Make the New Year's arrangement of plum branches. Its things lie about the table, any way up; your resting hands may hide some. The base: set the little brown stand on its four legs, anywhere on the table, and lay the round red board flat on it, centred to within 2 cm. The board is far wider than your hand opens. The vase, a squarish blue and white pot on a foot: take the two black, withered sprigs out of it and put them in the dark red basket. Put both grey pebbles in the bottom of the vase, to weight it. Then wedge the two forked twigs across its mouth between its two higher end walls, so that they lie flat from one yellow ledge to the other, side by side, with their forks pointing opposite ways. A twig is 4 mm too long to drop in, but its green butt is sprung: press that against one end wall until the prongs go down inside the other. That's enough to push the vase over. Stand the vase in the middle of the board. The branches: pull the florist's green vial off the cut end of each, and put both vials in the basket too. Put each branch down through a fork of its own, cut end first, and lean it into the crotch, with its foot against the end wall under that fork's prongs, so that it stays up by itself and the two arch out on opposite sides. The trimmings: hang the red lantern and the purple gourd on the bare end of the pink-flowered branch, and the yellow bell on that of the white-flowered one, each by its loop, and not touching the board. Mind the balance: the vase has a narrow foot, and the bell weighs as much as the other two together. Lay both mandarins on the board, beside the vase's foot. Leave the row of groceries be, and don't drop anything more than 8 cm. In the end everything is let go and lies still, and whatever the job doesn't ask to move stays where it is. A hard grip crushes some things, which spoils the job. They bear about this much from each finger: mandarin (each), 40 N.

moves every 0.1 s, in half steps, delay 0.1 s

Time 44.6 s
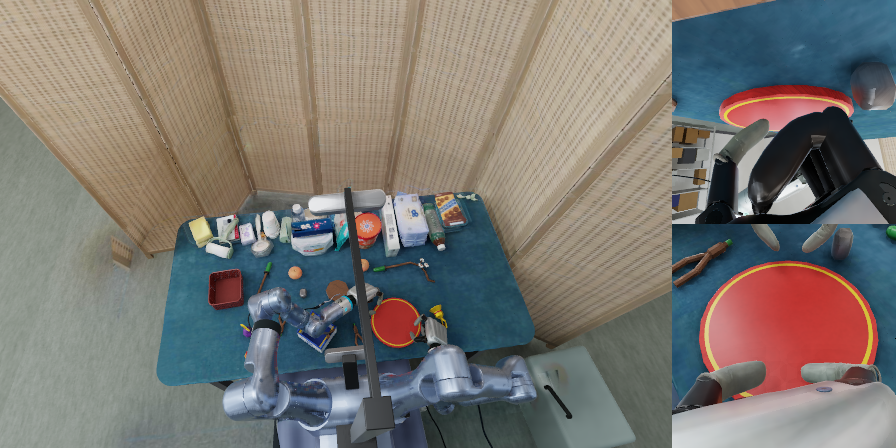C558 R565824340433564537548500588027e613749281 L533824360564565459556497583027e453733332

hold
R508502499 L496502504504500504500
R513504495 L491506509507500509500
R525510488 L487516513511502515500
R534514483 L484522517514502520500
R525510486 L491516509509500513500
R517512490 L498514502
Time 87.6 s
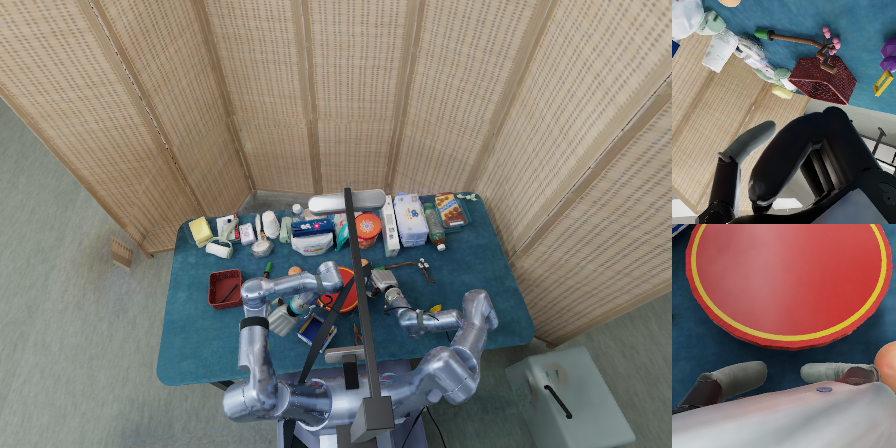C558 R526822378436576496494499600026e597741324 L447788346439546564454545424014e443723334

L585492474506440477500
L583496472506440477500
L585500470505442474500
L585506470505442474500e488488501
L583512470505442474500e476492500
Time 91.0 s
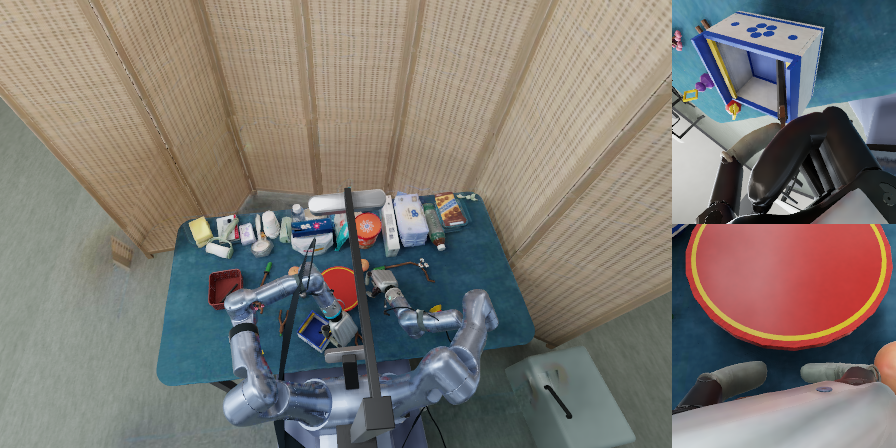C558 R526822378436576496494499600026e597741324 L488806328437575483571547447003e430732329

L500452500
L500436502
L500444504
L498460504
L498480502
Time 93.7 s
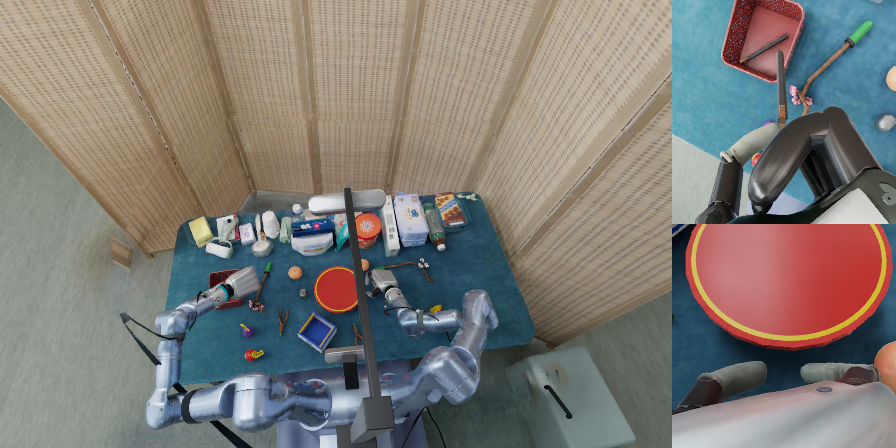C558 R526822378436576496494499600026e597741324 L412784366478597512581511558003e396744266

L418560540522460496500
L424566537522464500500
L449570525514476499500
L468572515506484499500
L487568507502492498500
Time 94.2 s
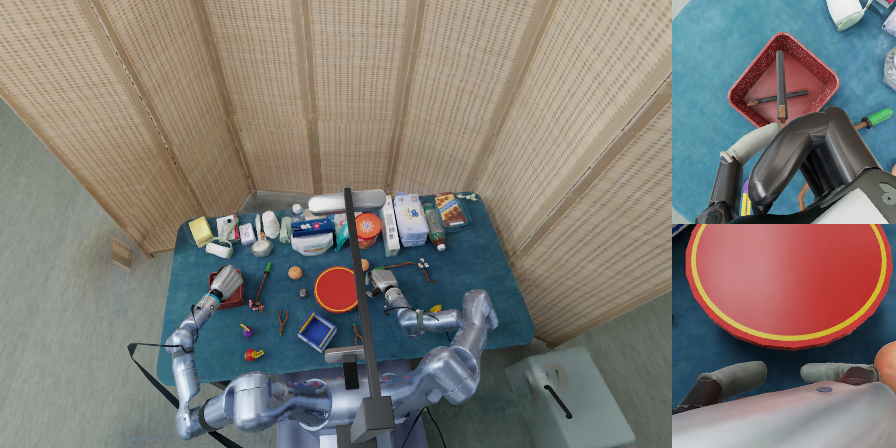C558 R526822378436576496494499600026e597741324 L395799374472594522564501577003e408759263

L498568500
L502564498
L504562498
L504546500
L502532498
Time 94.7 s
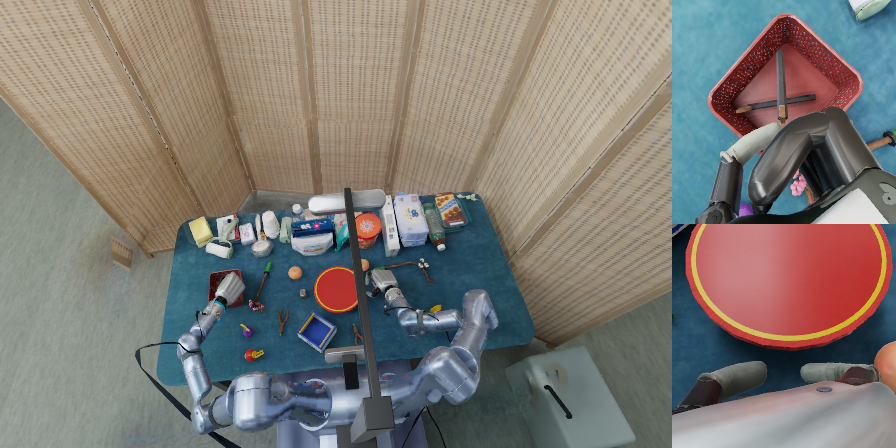C558 R526822378436576496494499600026e597741324 L395814374473594521563500578003e413764266

L500514500
L502506500e494496497
L502500500500500500520e494496495
L498502498500500502520
L498502498500500502511
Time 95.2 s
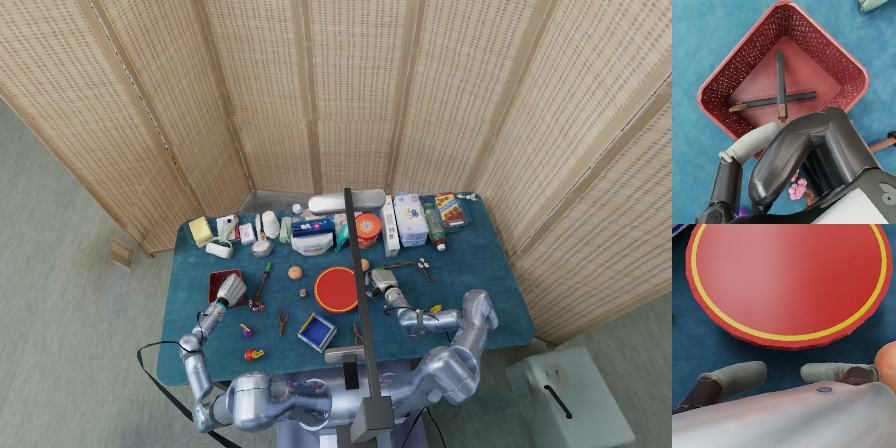C558 R526822378436576496494499600026e597741324 L395816375473594521563500578013e414765266

hold
hold
hold
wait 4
R500488498502496498540 L500490500
R501476494506492497540 L500480500
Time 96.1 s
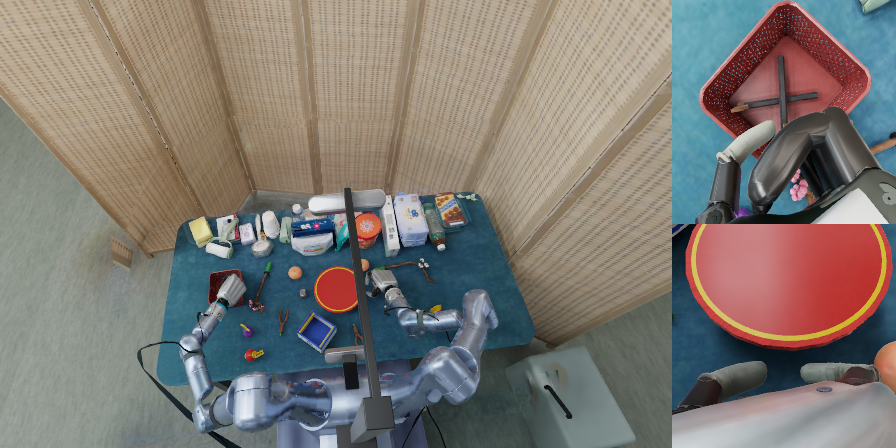C558 R525821378436577496493499600042e598738324 L395816374474594521562500578014e413764266

R501448486513480495540 L498456502
R502426480517472494540 L496438502
R498410476523462492532 L496424504
R493404469525456492515 L496424502
R485406464529448491506 L496444502
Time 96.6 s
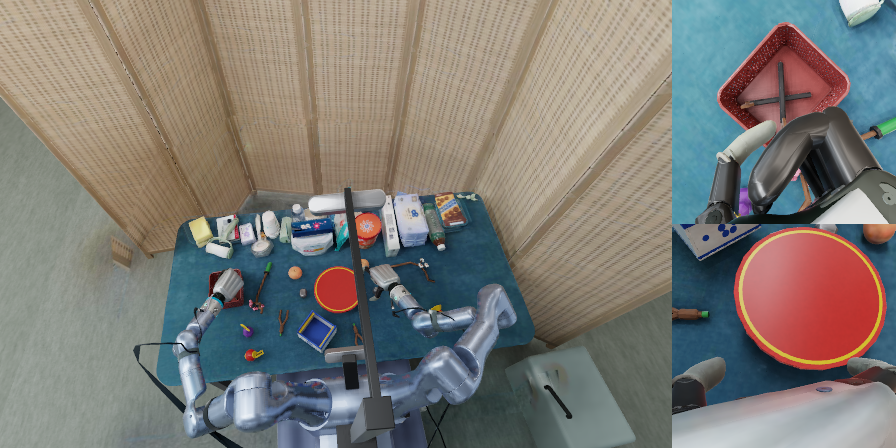C558 R524801373442581492465484592098e605726322 L395801374475594521562499579014e409760263

R478410462531442491500 L496464500
R470426459533442491500 L496484500
R466440460535442491500 L498494500
R460456462533442491500
R459466466537444492500
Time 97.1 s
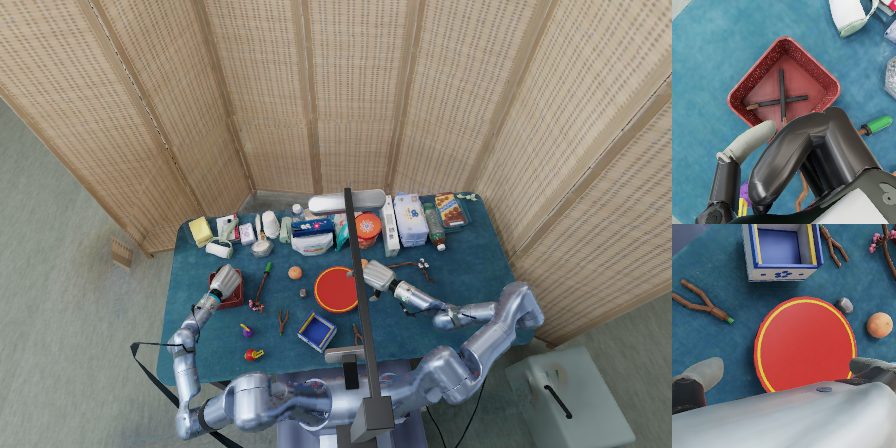C558 R515783362451586488424465555098e610712319 L395797375473594521563500578014e406758262

R453476463537444492500
R451482463537444492500
R449490463537444494500
R449496463537444494500
R448506461535444491500
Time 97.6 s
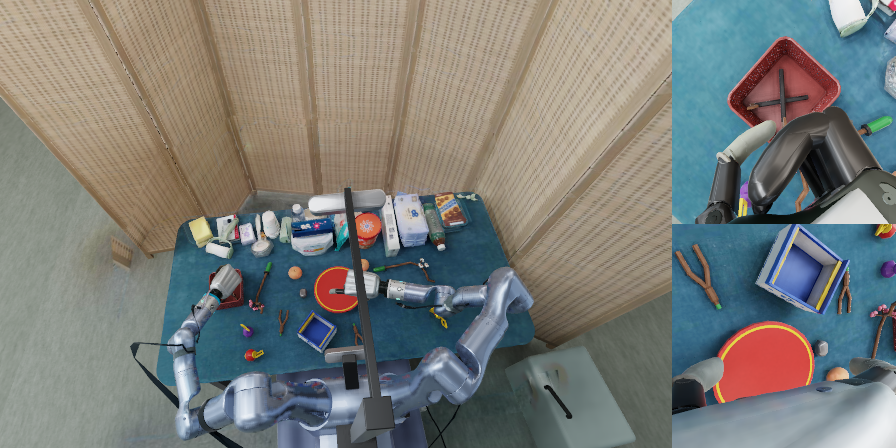C558 R503779353461592495408461500098e601707328 L395797374473594521562500578014e406758262

R448510461535446491500
R446524460535446489500
R446534460535444489500
R446552460535444489500
R445564462535444487500
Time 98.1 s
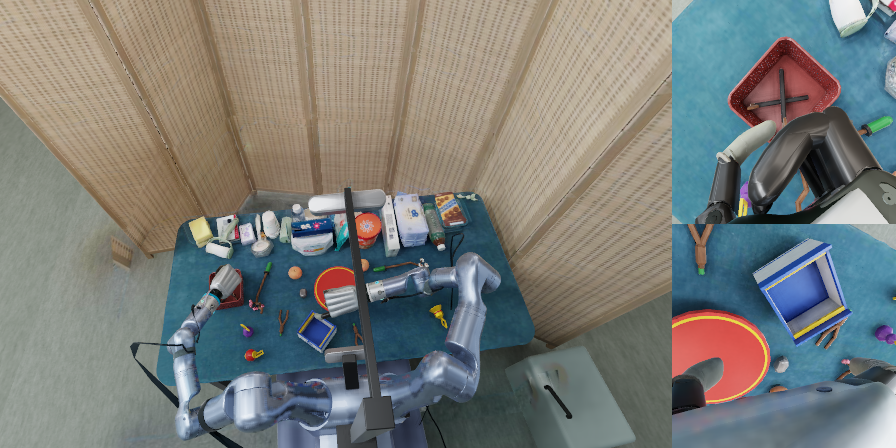C558 R489786344469595509419479445098e583708339 L395797374473594521562500578014e406758262

R447578465531448489500
R449584469527452491500
R464568474519466492500
R478544482513480495500
R491520493504492498500
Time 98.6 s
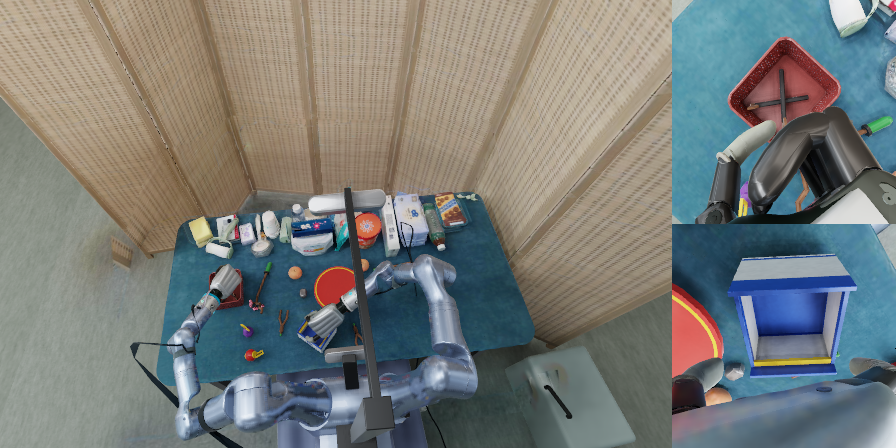C558 R479803338472594520442500419098e563715344 L395797374473594521562500578014e406758262

R496506496
hold
hold
hold
R500506498
R500512498
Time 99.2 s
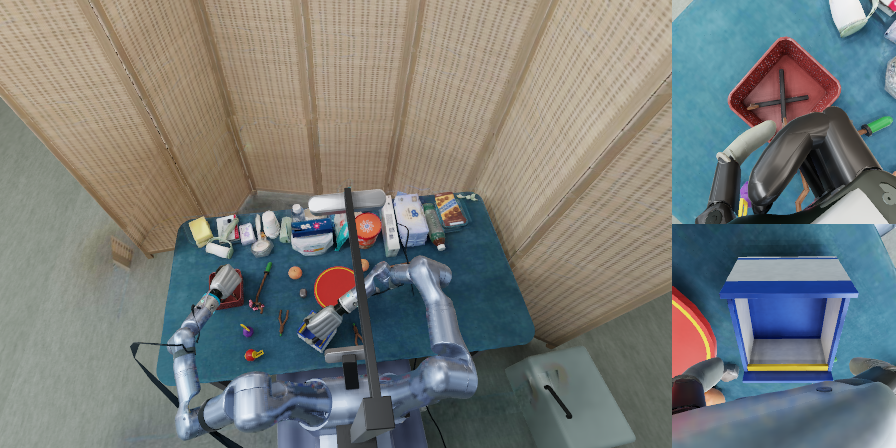C558 R478804337472594519443500418098e561717344 L395797374473594521562500578014e406758262

R500524498
R502534498
R502538496
R502536496
R502526498
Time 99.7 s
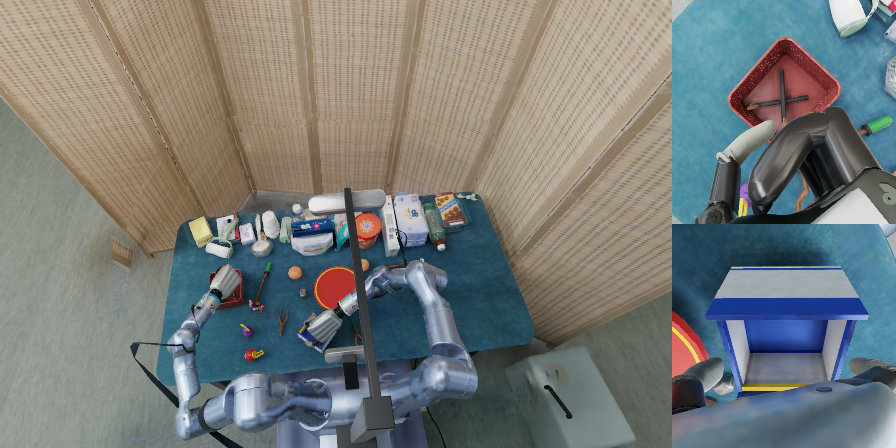C558 R478812337472594519443500418099e559722343 L395797374473594521562500578014e406758262

R502518498
R500508498
R502504498
R502502500500500500460
R502502500500500500460
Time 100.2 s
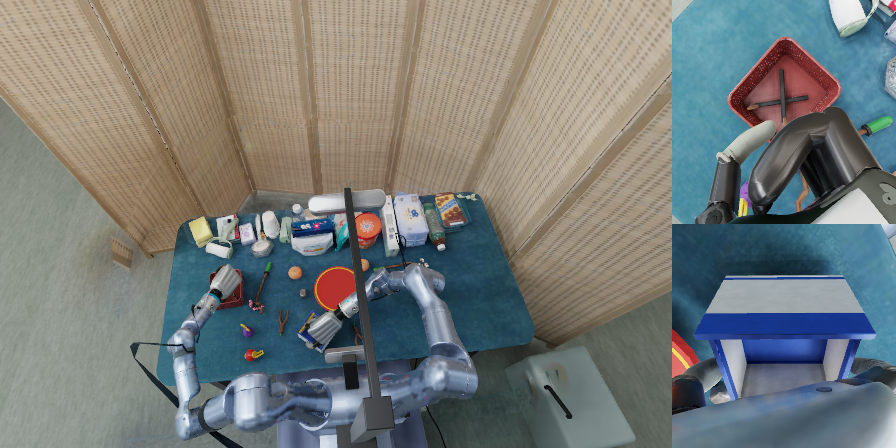C558 R478814337472594519443500418094e559725343 L395797374473594521562500578014e406758262

R502500500500500500460
R502500500500500500460
R500502500500500500460
R500494500
R500486500
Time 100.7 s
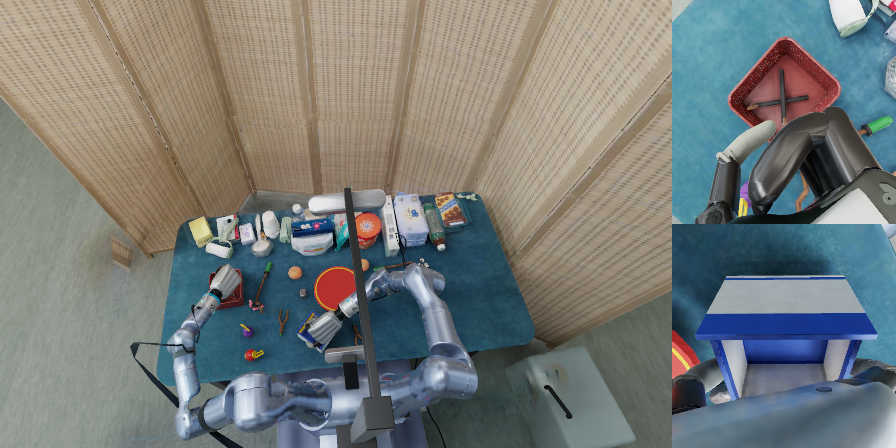C558 R478814336472594519443500418094e559724343 L395797374473594521562500578014e406758262

R500472502
R496462502
R494464503
R494472503
R496484504
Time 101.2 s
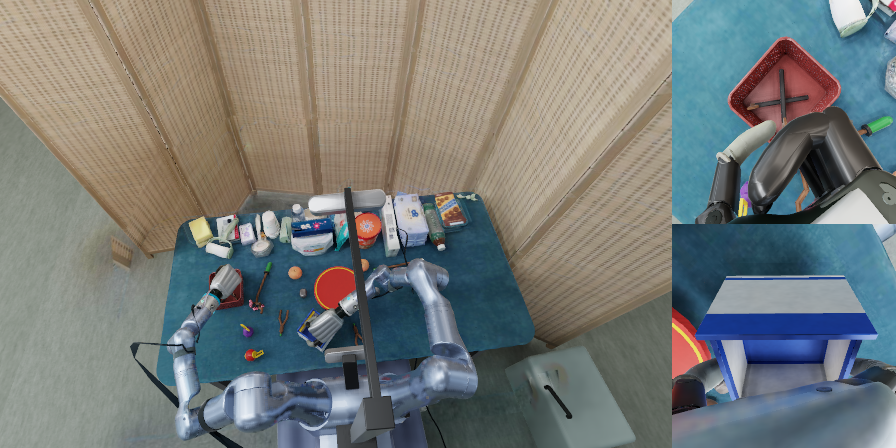C558 R479808337473594519443500418094e560719344 L395797374473594521562500578014e406758262

R494492501
R494494501
R494494501
R496494500
R496494500
R496496502
R498498502
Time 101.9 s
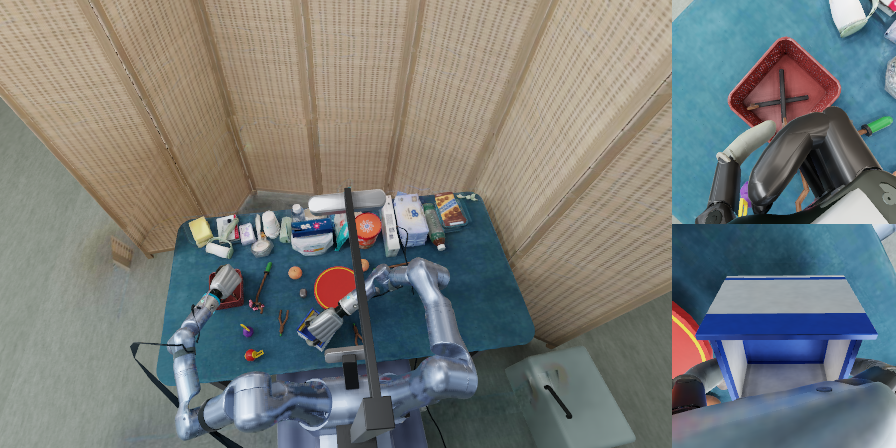C558 R479807337472594519443500418094e561718344 L395797374473594521562500578014e406758262

hold
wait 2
R505488509502506500490
R510480519502514498490
R524462545502534498490
R534450566502548498490
